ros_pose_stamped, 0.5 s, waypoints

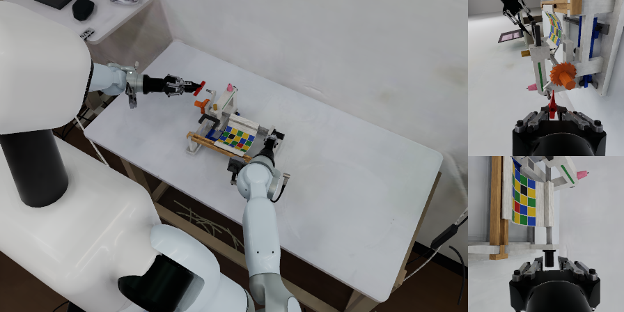R 596 -122 135, 83 23 -50, 50 4 86, 31. L 652 207 148, 55 -82 -14, 8 22 -97, 18. Camera -99 -422 1183, 46 30 -84, 52 -85 -2
right_pose: {position: {x: 0.5963, y: -0.1222, z: 0.1353}, orientation: {x: 0.555, y: 0.664, z: 0.413, w: 0.283}}
right_gripper: {position: 0.0313}
left_pose: {position: {x: 0.6521, y: 0.2065, z: 0.1483}, orientation: {x: -0.150, y: 0.741, z: -0.606, w: 0.248}}
left_gripper: {position: 0.0177}

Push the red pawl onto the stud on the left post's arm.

right_pose: {position: {x: 0.5961, y: -0.1221, z: 0.1351}, orientation: {x: 0.555, y: 0.664, z: 0.413, w: 0.283}}
right_gripper: {position: 0.0321}
left_pose: {position: {x: 0.6519, y: 0.1955, z: 0.1503}, orientation: {x: -0.158, y: 0.733, z: -0.613, w: 0.247}}
left_gripper: {position: 0.0000}
